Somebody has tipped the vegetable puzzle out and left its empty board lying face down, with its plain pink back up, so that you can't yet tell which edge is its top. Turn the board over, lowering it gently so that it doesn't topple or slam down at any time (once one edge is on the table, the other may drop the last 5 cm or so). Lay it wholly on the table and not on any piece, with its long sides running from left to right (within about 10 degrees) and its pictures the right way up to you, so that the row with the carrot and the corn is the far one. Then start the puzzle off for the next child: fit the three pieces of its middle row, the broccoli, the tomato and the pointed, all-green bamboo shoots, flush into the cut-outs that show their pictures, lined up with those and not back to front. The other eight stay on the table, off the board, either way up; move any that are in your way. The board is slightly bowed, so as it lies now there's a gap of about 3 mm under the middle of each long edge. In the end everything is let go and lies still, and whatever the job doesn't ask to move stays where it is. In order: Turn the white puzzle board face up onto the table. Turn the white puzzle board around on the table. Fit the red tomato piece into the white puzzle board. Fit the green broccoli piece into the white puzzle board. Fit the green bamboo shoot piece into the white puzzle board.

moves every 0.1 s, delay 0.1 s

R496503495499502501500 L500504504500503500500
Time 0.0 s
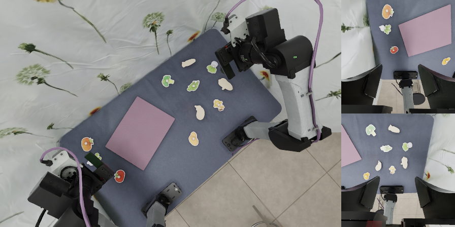C584 R551663313470587539578499562087 L436665217472590533577500564087

R491506490499503503500 L500508508500506500500
R483512481498507505500 L500515515500511500489
R477512473499509508500 L500520522501516501489
R479507474500511509500 L500518524502517501493
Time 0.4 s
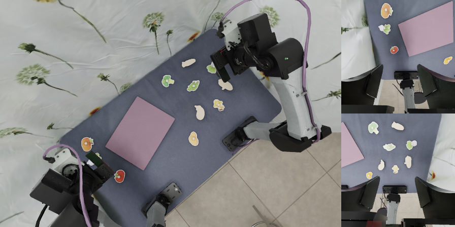C584 R547668309469589535579503562087 L436669218474591532580501561080

R480506477501514510500 L500518527503518501491
R478508479500516510500 L500517529503519502491
R476512476499516510500 L500520531503521501494
R475513476499517511490 L500522532503521501490
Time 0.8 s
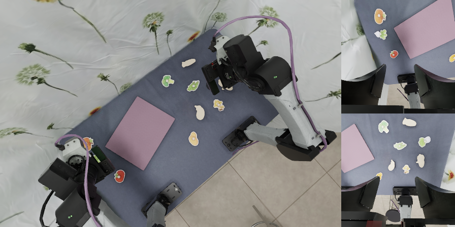C584 R539673299465587534582511556087 L436676224479591535588501548068

R475513477499518512490 L500522532503521500491
R475512479499518513493 L501522531503521500494
R474512480499519513486 L501522531503522500491
R474513481498519514487 L502523531503522500491
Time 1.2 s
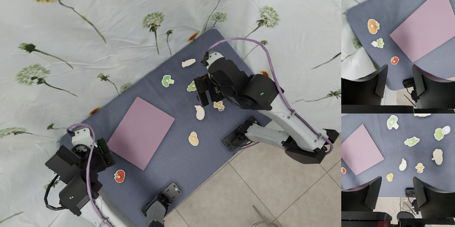C584 R531680289462586533586520546075 L436683231486591538595501531058

R473513481498518514492 L503523531503522500494
R473513481498518514492 L503523531504522500491
R472512481498518515492 L503523531504522500491
R472512482497518515495 L504523530503522500494
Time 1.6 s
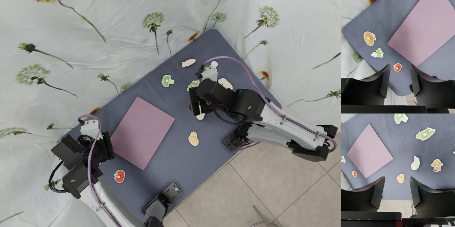C584 R523688279458585533589530535059 L435691239494591540599501513045

R472512483496518516500 L504523531503522499490
R471512483496517516500 L505524530503522499491
R471513482495517516500 L505524529503522499495
R470512482495516517500 L506523529503522499491
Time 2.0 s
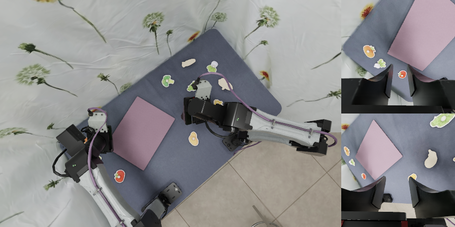C584 R515696270454583532589540524057 L435698246501591541600501495034

R469513482494516517500 L507523529503522499491
R468514483494516517500 L506523529503522498494
R467515483493516516500 L506521530503522499491
R467517482492515516500 L505520531504522499491
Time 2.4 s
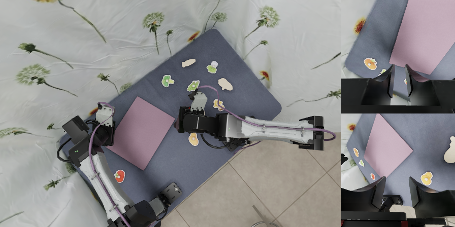C584 R508704261448580530585551512057 L436708252510592538597500477024

R467517482492515515500 L504516533505522500494
R467517482491515516500 L504514533505522500491
R466517482490514516500 L504515533505522499492
R467517482490514516500 L505516532504521499500
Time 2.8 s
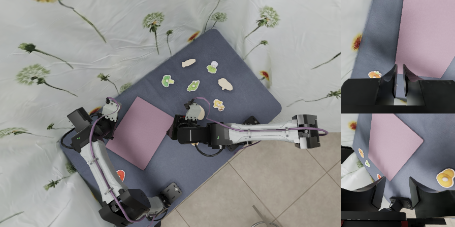C584 R500713253443577528580559499057 L436715259517592536591500459010

R466517482490513516500 L506519529504520498500
R467516484490512516500 L507520526503519498500
R470513487491512515500 L507518523503517498500
R476505493494510513500 L507511519504513498500
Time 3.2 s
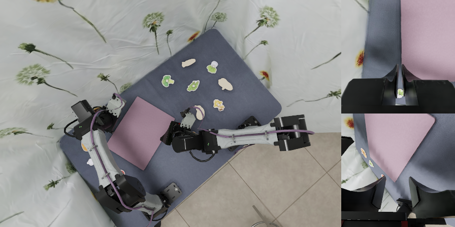C584 R493723245439575525574565486057 L435723266522592532583500444008

R480503497496508511500 L507510515504510498492
R483504501498507509500 L507510512504507497492
R487508502499506506500 L507513511503506497500
R490509501499505505500 L508516509502505496500
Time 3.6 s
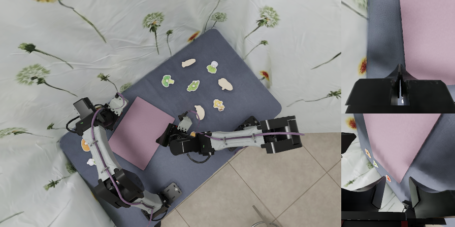C584 R488726243435572524568570478057 L435727269524592533579502438000

R491506501500504505500 L509516507501505496500
R493503502500504504500 L511514505500505496500
R494503503501503503500 L512514503500504495500
R495504504501503503500 L512515502500504495500
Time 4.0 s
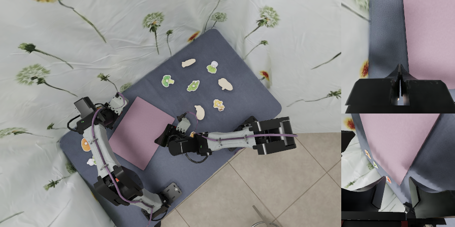C584 R486729242433571523566571476057 L434729271523591534578503437000

R496507505502503502500 L512517501500503495500
R497507505502503501500 L512516501499503495500
R498504505502503502500 L512512501499503495500
R498501505502503502500 L512509502500503495500
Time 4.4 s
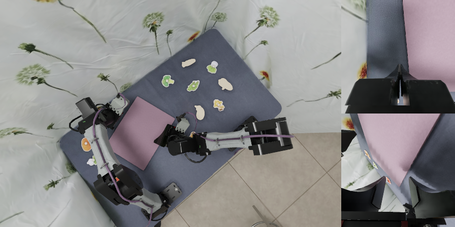C584 R485731242433570523566571476057 L434732271524591533577503437000

R498500505502503502500 L512507502500503495500
R498500505502503501500 L512507501500503495500
R499500505502503501500 L512507501499503495500
R499500505501503500500 L511507500499503496500
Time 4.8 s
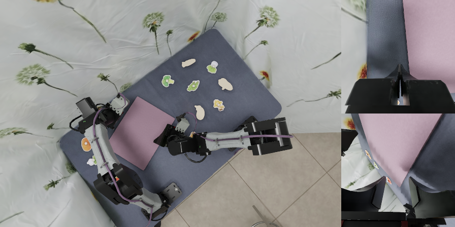C584 R485731242432569524565572476057 L435732271525591534577503436000

R500500503 L508505500499502497500
L504501500
hold
hold
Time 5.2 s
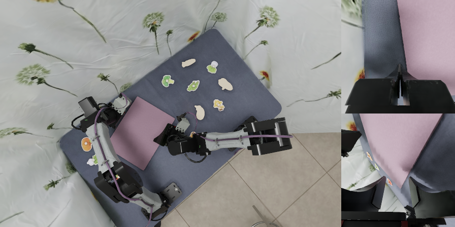C584 R485731243432569526564572475057 L437734272528590533575501434000

L500500498
L500500498
L500500498
L500500498
L500500498
L500500498
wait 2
R500503500 L500502498
R500505500 L500505498
R500509500 L501510498
R499511499 L502516498
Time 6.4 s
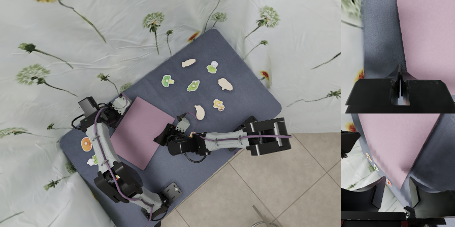C584 R485732244433570527565572475057 L437734272528590533575500434000

R499509499 L501516499
R499507499 L498512504
R499502499500499503500 L499506505503499502500
R498500499500499503500 L501503504503499502500
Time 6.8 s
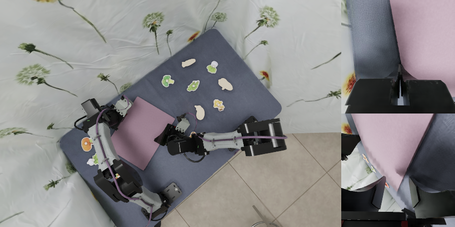C584 R485736244434571527566571475057 L439738269530590530575497434000

L506502501503500502500
L511501498503500502500
L513501497
L514501496
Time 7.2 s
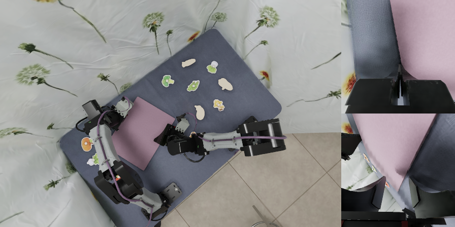C584 R485736243434570527565572475057 L439739269528590533575501434000

L513501496
L511501496
R499498500 L510501497
R498497500 L510501496
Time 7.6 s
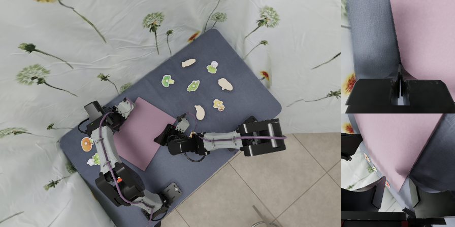C584 R485736243433569526564572475057 L440739269527590534575502434000

R495489501500500501500 L510501496
R492481502 L509501497
R488467504500502504492 L506501497
R485454506500503506492 L506501497
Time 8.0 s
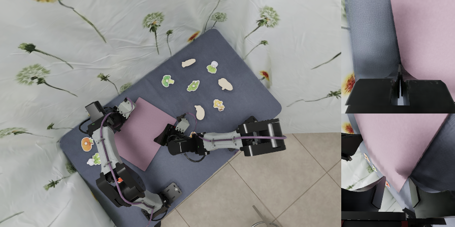C584 R485736243433570527565572475056 L441739269527590534575503434000

R480442507500504511487 L506500497
R475435509499506515491 L505501496
R472437510499507516494 L505501496
R469436512500507518490 L505501496
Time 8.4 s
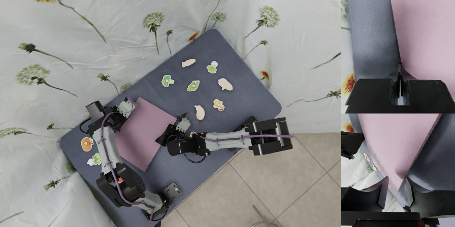C584 R486731244435572527567570475043 L441739269526590535576503435000

R467437514500508519491 L505500496
R466436515500508520494 L506501495498500498500
R465436516500508521500 L507501494497500497500
R466436517500509521500 L507501494497500497500
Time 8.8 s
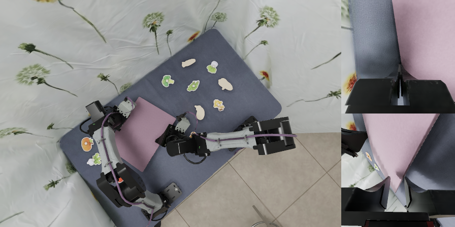C584 R485728243436572527567570475035 L440739270525590536576505435000

R467439517500509521500 L508501494497500497500
R467439517500509521500 L508501493497500497500
R467439518500509521500 L508501493497500496500
R466437519500509521500 L508501493497500496500
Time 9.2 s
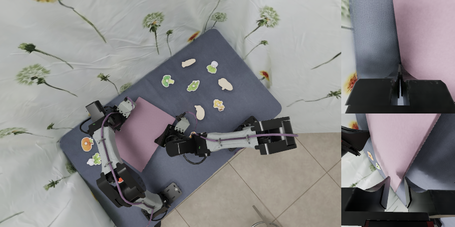C584 R484726243435571527567570475035 L440739270525590536576505435000

R466438519500509521500 L508501493497500496500
R466437520500509521500 L508501493497500496500
R469441519500509520500 L508501493497500496500
R475449514499507517500 L507501493497500496500
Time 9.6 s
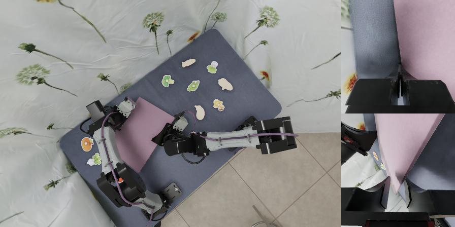C584 R481721245432568529562574474034 L441739270525590536576505435000

R481457511499506514500 L505500494498500497500
R483460510499505513500 L503500495
R484461510499505513500 L501501496
R484462509499505513500 L500500497
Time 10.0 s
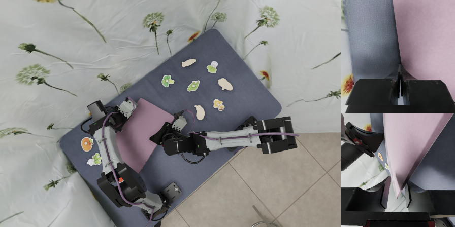C584 R479719246430565530559576473034 L442739269527590534576502435000

R486466507499504511500 L499500498
R491478504499502507500 L498500499
R497493501 L496500500
R501503500 L495500501
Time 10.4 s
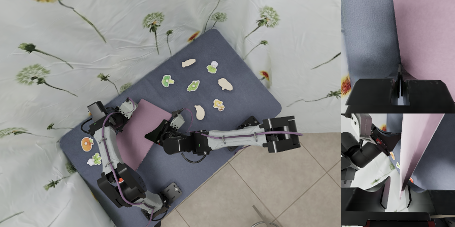C584 R475709249425557533549582470034 L444739268529590533576500435000

R502505499 L495500502
R502505499 L495500502
R502504499 L495500502
R502504499 L495500502
R502504499 L495500502
R502504499 L495500502
R502504499 L495500502
R502504499 L496500502
R502504499 L496500502
R502504499497500496478 L491494501
R503504498494501493478 L487487500
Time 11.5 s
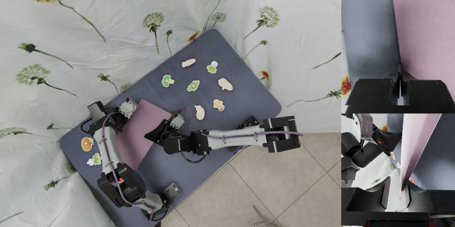C584 R475709249425557533549582470029 L444739268529590533576499434000

R502503498495500494475 L479476496500497502500
R501500497496500496487 L470466493501494502500
R501501497498499497494 L471467497502495503500
R500499497498499498494 L468468493504490504500
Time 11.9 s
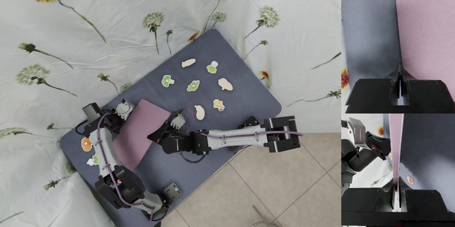C584 R476709249428561532552579467007 L440736264530590531578495438000

R499499497498499498494 L468467488504486505500
R499499497 L471469491505487505500
R497496498497499497494 L468465486506483506500
R494494500496499495494 L468465482505481506500
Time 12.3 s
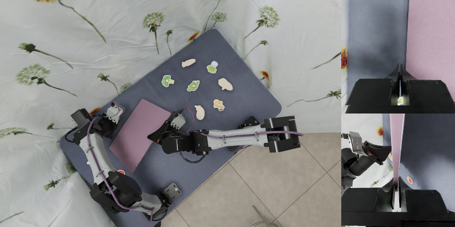C584 R476709249428562532553578467007 L433732258527591532585493447000

R494494499496499496494 L473469485505483506500
R489490502494499493494 L469469484505481507500
R484487504492498489494 L468468481505480507500
R484488503492498490494 L471471487505483507500
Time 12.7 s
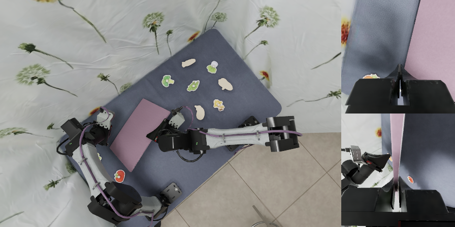C584 R474707250433567530557573463007 L427728250522591535592492463000

R484487504491498487494 L467468484505481508500
R487492503489497483494 L466468482504479508500
R489497502490497484494 L471470485504482508500
R491493503490497484494 L468468481504480508500
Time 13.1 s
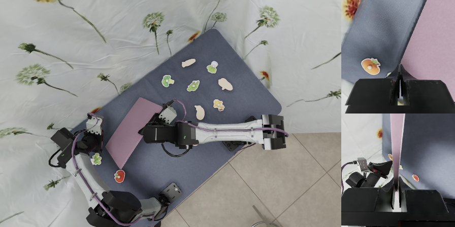C584 R466699254440576525563565457007 L420724243514591538598493480000

R494492502489496482494 L468467477504479508500
R495494499491496485494 L473470483504483507500
R504486498494495488494 L479467479503481508514
R515481495496494488494 L485465478503479508507
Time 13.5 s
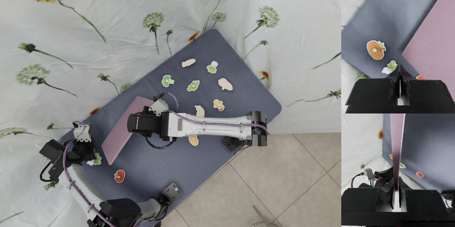C584 R461693258448583519569554452007 L414720235506592540600494499001

R514484493497493490494 L488467483503482508500
R518480495500492494494 L490465482504482508500
R526483495503491494494 L493466481503481508500
R530478494505490495494 L498468479503481508505
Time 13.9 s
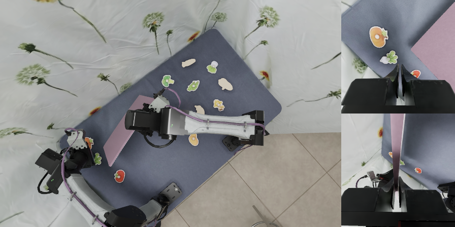C584 R464686258452586517573550453007 L414715228500592539599494515004

R531462495506490500494 L499464477503479508509
R533449496508489504494 L499462475503478509507
R530450497508490505494 L497465478502480508500
R526460498508491503494 L499465475502478508505
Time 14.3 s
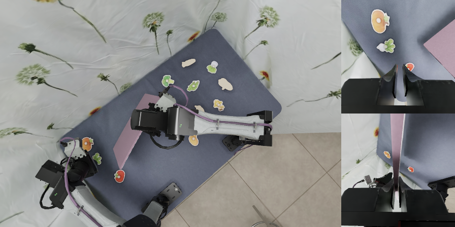C584 R472679257453587517577549460007 L418708220492592538594495533012

R521471498507492501494 L501464472502476507505
R515484498506494500494 L499470477502480507500
R511489498510486498494 L499467475502479508506
R508490499514478497494 L501467473501478508506
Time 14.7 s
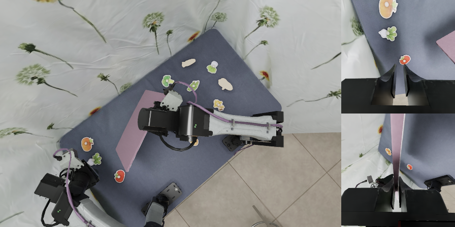C584 R476672257452586518579552467007 L421702212484592535586495551018

R506489499513479498494 L500471476501481508500
R503492498520467495494 L501468474501480508506
R502499498528456490494 L503467471501478508505
R501503499525460490494 L500472476501481507500
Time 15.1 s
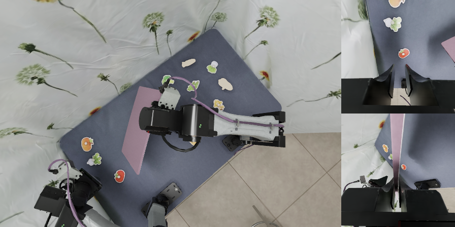C584 R478667257448584518584554492007 L424696204479593531576496565025

R502508499530453487494 L501468474501480508505
R504510500534446485494 L502466473501479509505
R503508500540438484494 L499465475500480510505
R503508499542433483494 L496465479500483511500
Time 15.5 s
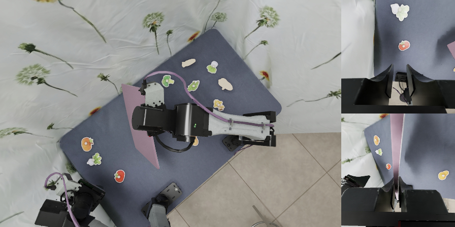C584 R477667257448583518581541542007 L429692195476594525562495578031

R505508499544431482494 L492470489501489512500
R505508501545430481494 L489475494501493512500
R505508503546430481494 L487478497501495512500
R503507504546430481494 L485478498501496512500
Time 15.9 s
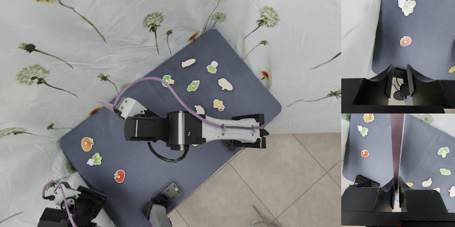C584 R477667256447583517539506592007 L431689192475594521554496584033

R502506505546430482494 L485478498502497513500
R499505506546430483494 L484478499502497513500
R498505506546430483494 L486480499502497512500
R498499505546430486494 L488486500501498509500
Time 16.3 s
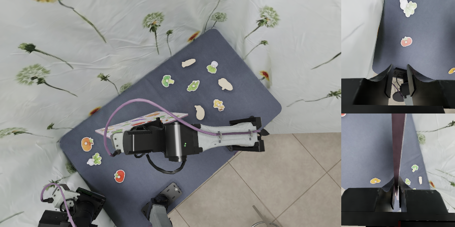C584 R479671256452587516472468590007 L430687191471593521553497585033

R496488504538438492494 L490493501501499506500
R495481504532448496494 L491498501500500503500
R491484504523468500494 L494499501
R490494504516484501494 L496500501
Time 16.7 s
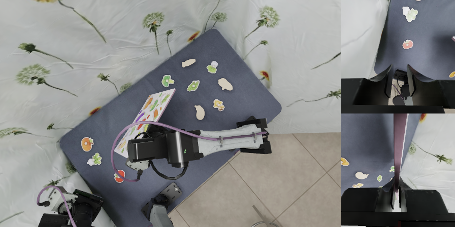C584 R480672256455588516426453548007 L429684191465591521552500586033

R487510504512500500494 L497501501
R485519505510510500494 L498501501
R481530506509517499494
R479541506509523498494
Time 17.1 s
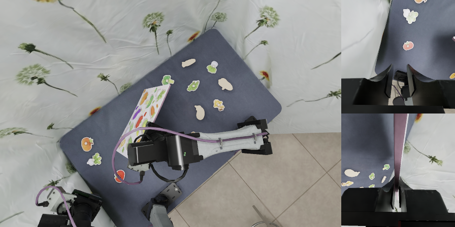C584 R477673257454586523425449541007 L428683191464591521552500586033

R478543507508526498494 L500502500
R480537507509527500494 L500502500
R483531507509526502494
R491531508509525500494
